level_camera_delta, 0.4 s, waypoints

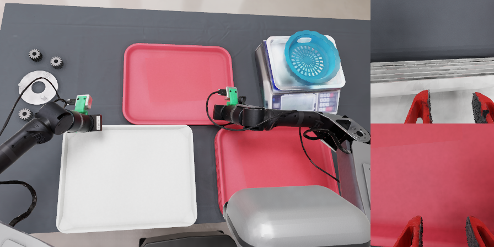R 242 926 317, -20 89 41, 98 20 5, 24. L -191 908 242, 22 95 20, 97 -23 2, 25. Camera 1010, 12 95 28, 99 -13 0

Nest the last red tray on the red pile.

R559527649519505482501 L559534612490503482501
